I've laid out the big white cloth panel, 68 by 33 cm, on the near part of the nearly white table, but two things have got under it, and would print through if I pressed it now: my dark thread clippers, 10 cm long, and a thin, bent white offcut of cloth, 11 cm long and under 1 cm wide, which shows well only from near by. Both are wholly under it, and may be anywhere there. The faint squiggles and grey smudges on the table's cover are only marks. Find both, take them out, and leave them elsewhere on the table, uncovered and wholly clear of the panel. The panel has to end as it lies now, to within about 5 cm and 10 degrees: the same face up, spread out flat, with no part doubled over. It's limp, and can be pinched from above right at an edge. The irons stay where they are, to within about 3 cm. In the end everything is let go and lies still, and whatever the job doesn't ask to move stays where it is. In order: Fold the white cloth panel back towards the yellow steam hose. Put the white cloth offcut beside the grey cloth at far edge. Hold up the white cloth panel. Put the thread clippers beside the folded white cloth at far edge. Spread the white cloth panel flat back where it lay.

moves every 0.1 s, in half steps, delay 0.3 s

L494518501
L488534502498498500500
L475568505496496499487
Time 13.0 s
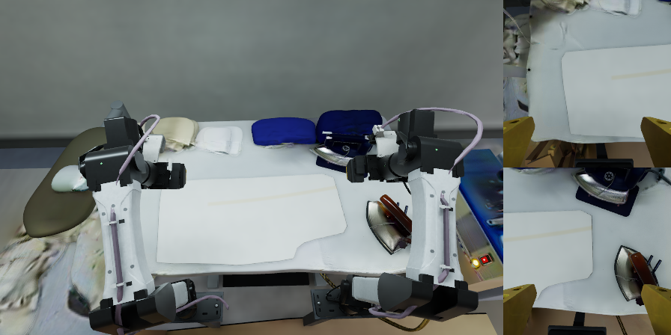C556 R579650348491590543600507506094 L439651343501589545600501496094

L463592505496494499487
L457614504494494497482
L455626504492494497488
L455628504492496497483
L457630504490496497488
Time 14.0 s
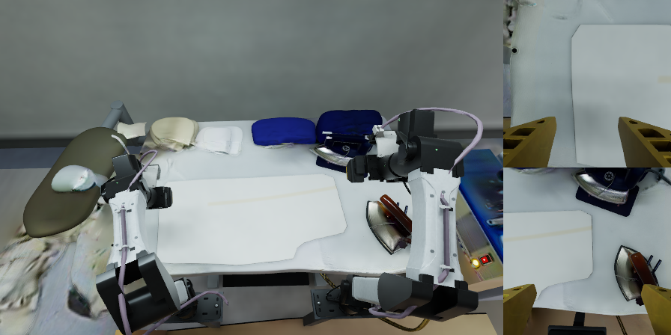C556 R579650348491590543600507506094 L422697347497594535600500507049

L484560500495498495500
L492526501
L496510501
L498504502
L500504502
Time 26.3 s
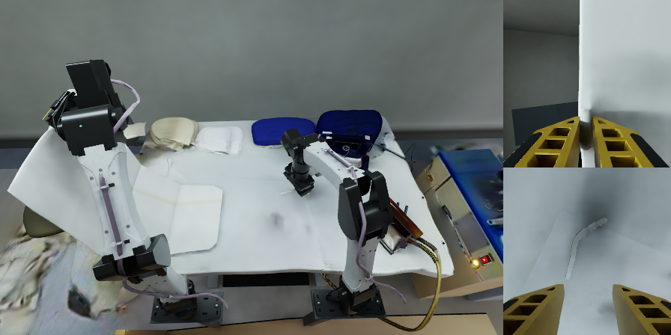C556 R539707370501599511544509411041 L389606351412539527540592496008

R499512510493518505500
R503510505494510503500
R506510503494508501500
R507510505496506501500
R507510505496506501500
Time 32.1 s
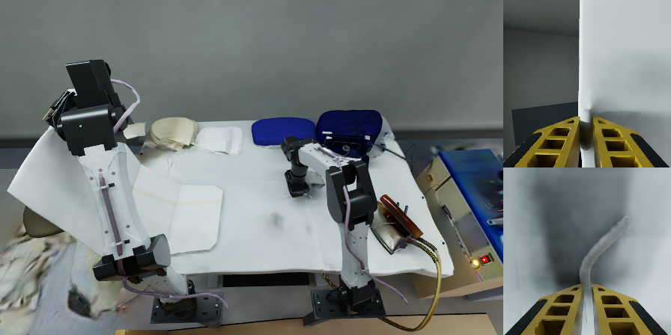C556 R539721371500600500515500401006 L389606351412539527540592497008

R502494502
hold
hold
hold
R494502517504494503500
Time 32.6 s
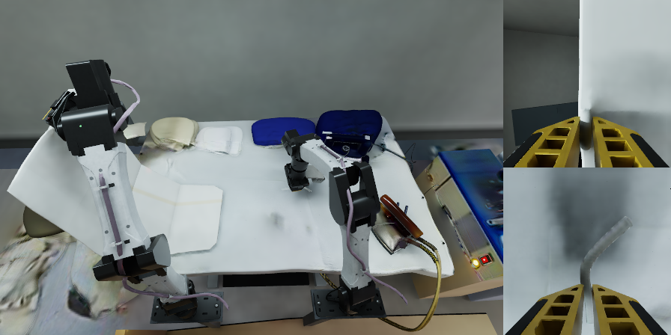C556 R539716374498600505515506401006 L389606351412539527540592497008

R487500537506486503500
R475500577513472506500
R465512604515460506500
R462530616514452504500
R461536620512446504500
R468542599508454503500
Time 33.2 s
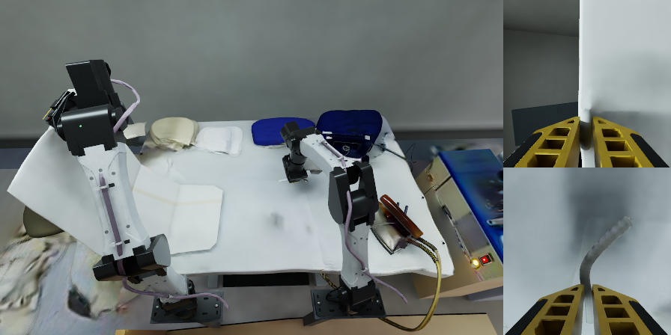C556 R535710386494598517523518404006 L389606351412539527540592497008

R473548577505460505500
R482562544498474502500
R484574526494482501500
R491576509492488501500
R494574499492492501500
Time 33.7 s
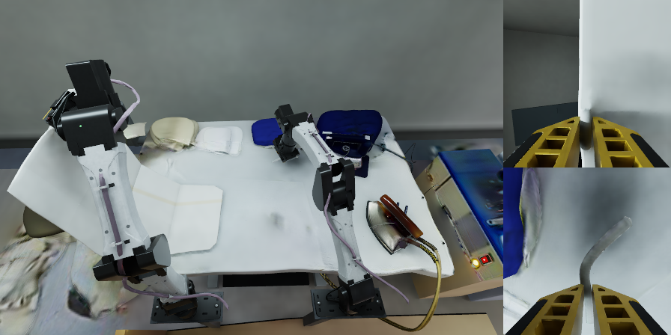C556 R529711407488596526544528415006 L389606351412539527540592497008

R495560495492494503520
R498558486488494500520
R498554486488494500512
R500554486488494500500
R500554486488496500500
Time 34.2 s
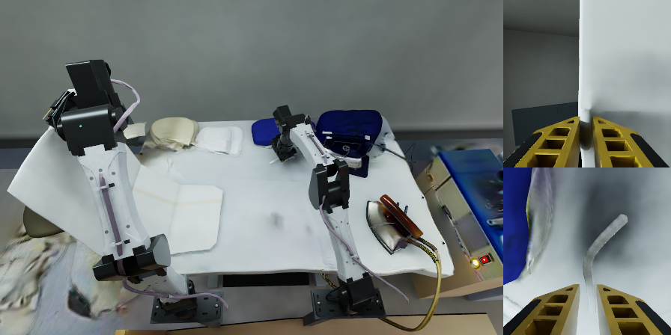C556 R527715410487595527546530416024 L389606351412539527540592497008

R500554486488496500500
R500550488488496500500
R499540490492498501500
R501520494
hold
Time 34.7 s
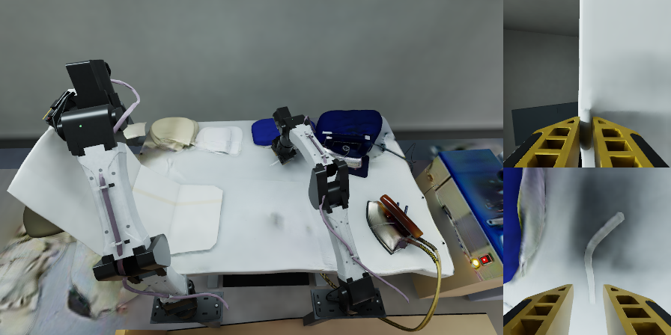C556 R528718409487596524547528416025 L389606351412539527540592497008

R500496500
R500494500
R500494500
R500496500
R500496500
R500496500
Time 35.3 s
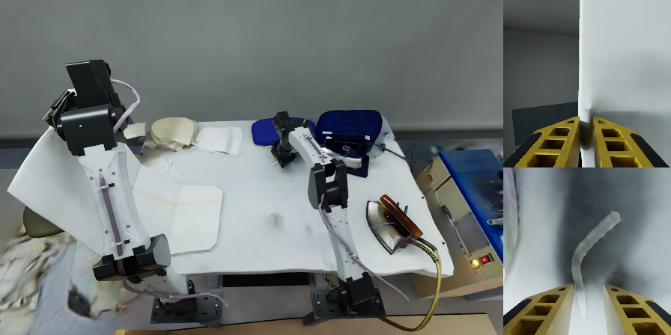C556 R528722408486597521548525416025 L389606351412539527540592497008

R500496500
R500496500
R500496500
R500476500
R500458500502500500500
R483430490508494499500
R466406485516486498500
R433410448519470493500
R398424419524456487500
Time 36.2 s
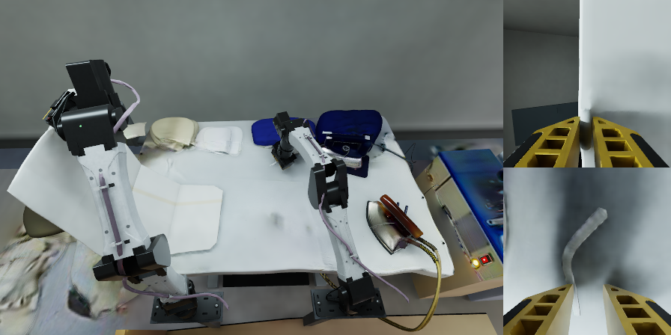C556 R528722406487597518548522415025 L389606351412539527540592497008

R380446394521446483505
R383466387517444478505
R394476392517446476500
R401474397519448476500
R399468399521450477500
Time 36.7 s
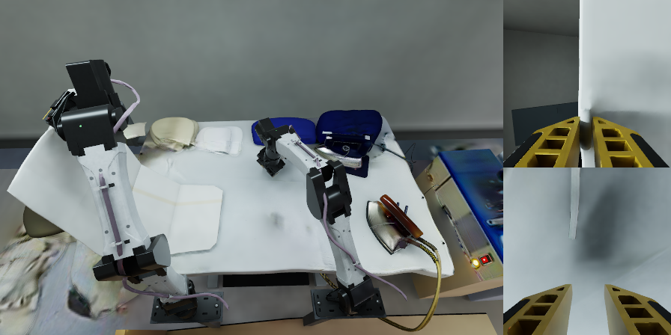C556 R509714388488597521571524433029 L389606351412539527540592497008

R395464400523448479500
R393464402523448479505
R395466402523448481505
R404468410521454481500
R408470420521458483500
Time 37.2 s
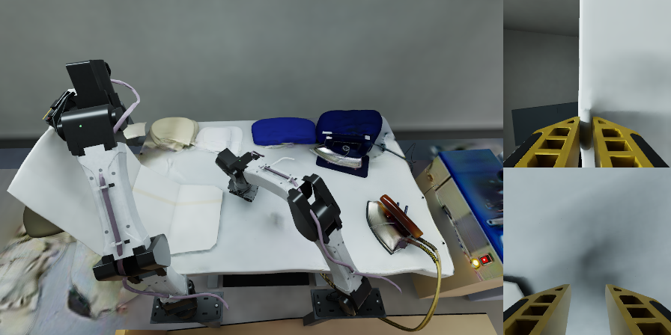C556 R489716365493597523591515462031 L389606351412539527540592497008

R426472453520468489500
R445486476515478492500
R474494496511490493500
R485494508509496495500
R486490510508498497500
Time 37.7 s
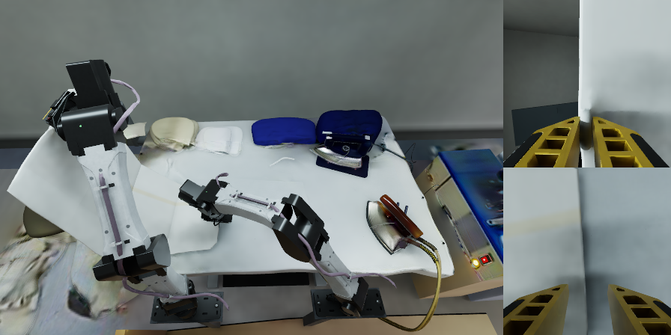C556 R470712345494595529600508495034 L389606351412539527540592497008

R484490510508498499500
R485490508506498499500
R487492506506498499500
R487494504506498499500
R494496501
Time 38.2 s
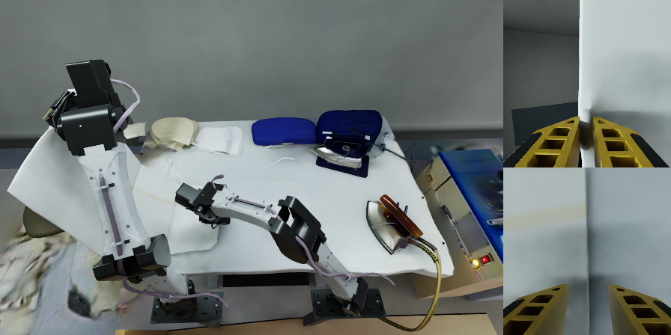C556 R470713345496595530600506495034 L389606351412539527540592497008

R496498501
hold
hold
hold
hold
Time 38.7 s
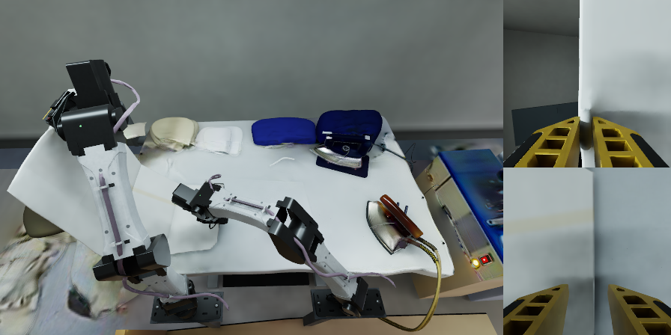C556 R468712346496594533600505497034 L389606351412539527540592497008

R504526499498498502500
R508550499
R515562494
R521556491495500495500
R517542494494500497500
R515538494494500497500
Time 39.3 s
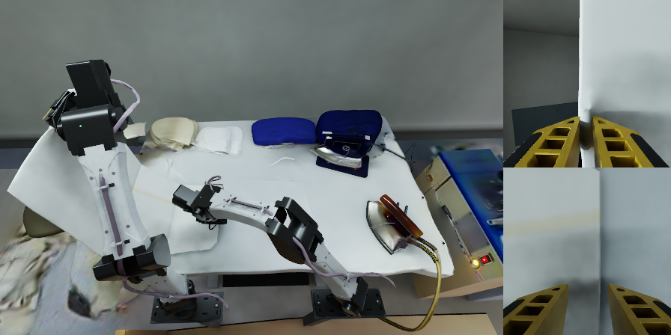C556 R467716346495594534600507498034 L389606351412539527540592497008

R515536494494500497500
R515536494494502497500
R515534494494502497500
R517534494494502497500
R517530494495502495500
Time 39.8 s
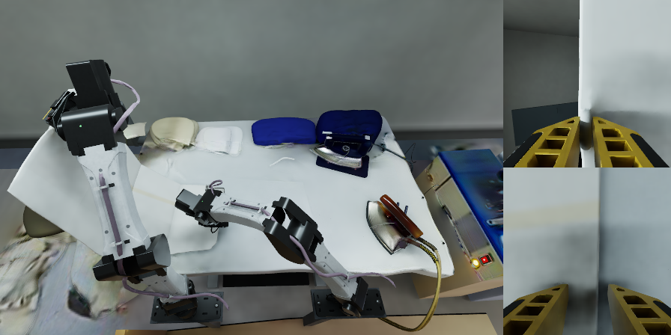C556 R468719346494594534600507498034 L389606351412539527540592497008

R517528494495502495500
R517526494495502495500
R517526494495502495500
R517526494495502495500
R517526494495502495500
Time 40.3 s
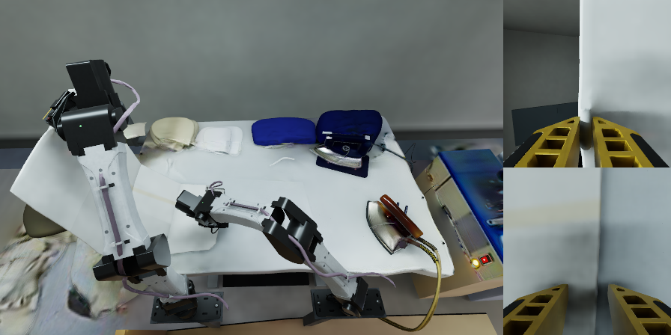C556 R467721346494594535600507498034 L389606351412539527540592497008

R517524494495502495500
R515522492495500495500
R513520492495500495500
R513518492495500495500
R514518490495500495500
R513518492495500495500
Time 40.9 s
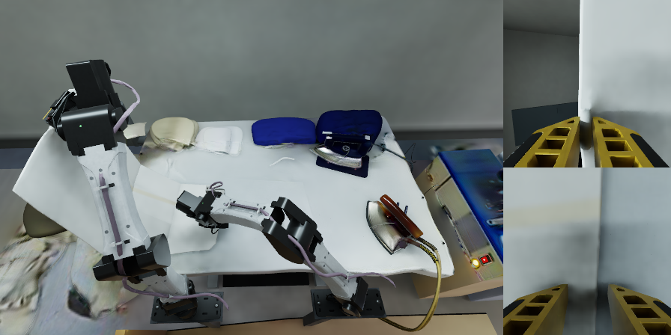C556 R467721346494594535600508498034 L389606351412539527540592497008

R513518492495500495500
R513518492495500495500
R514518490495500495500
R513518492495500495500
R514518490495500495500
R514518490495500495500
R513518492495500495500
R513512492495500495491
R513506492495500495490
R513508492495500495484
R513508492495500495488
R511508491494500497479
R509510491492500497484
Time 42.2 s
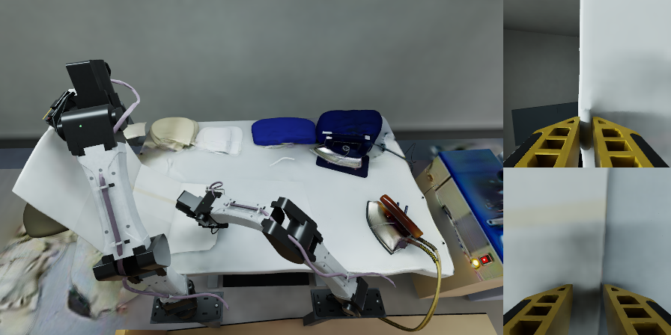C556 R467721346493593535600508498021 L389606351412539527540592497008

R505510491492500499492
R503508490494500499492
R501498492494500499492
R501488492
R505474493
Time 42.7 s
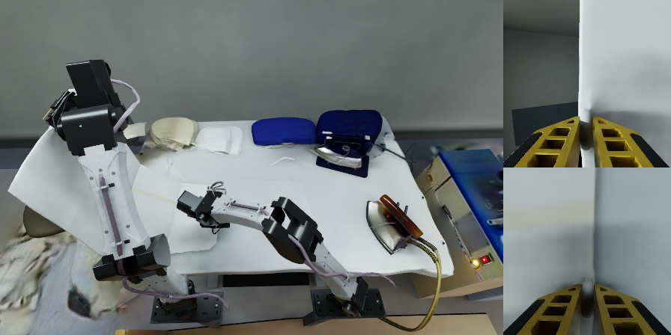C556 R469721346495593535600506498009 L389606351412539527540592497008

R505462495
R500462498
R496462501499500506492
R490462503501500508492
R489462505503500508492
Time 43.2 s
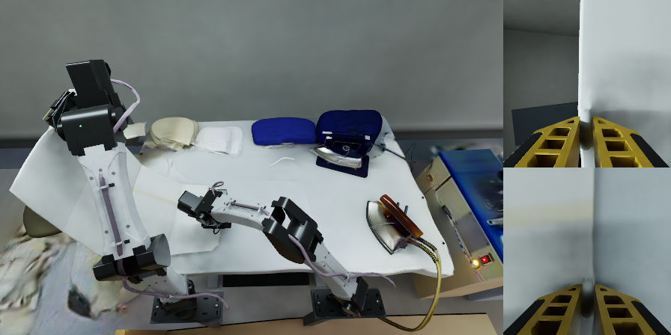C556 R471721345498594533600503498009 L389606351412539527540592497008

R489462505503500508492
R489462505503500508492
R489464505503500508492
R487466506503500508492
R485470506505498509492
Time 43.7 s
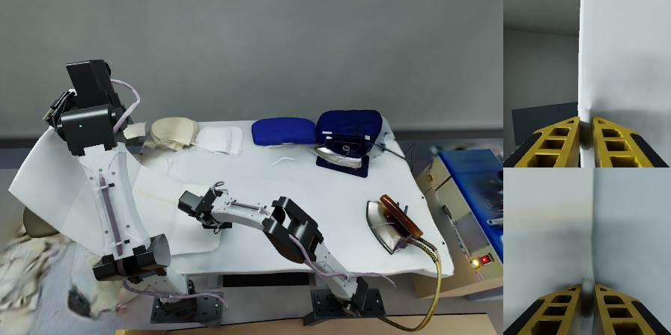C556 R472721345499595532600502497009 L389606351412539527540592497008

R485472508505498509492
R489476509505500507492
R493482509506500503492
R495488507
R499494506
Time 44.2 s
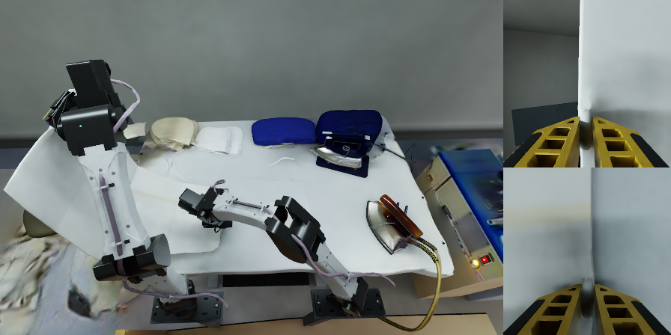C556 R471719344497595530600504497009 L389606351412539527540592497008

R501498504
R503498505
R501498504
hold
hold
